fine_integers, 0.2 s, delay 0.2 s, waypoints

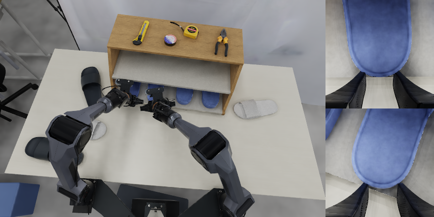R 420 40 34, 56 15 -82, 26 -97 -1, 33. L 426 176 37, 42 -2 -91, -6 -100 -1, 32. Camera 2 -4 893, 42 1 -91, 8 -100 3
42001,3986,3436,-28918,-3736,-9153,3303,42568,17596,3725,30606,-944,6748,3244

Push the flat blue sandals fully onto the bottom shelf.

42718,3521,3154,-29083,-3740,-9044,3247,43152,17834,3556,30590,-844,6875,3226
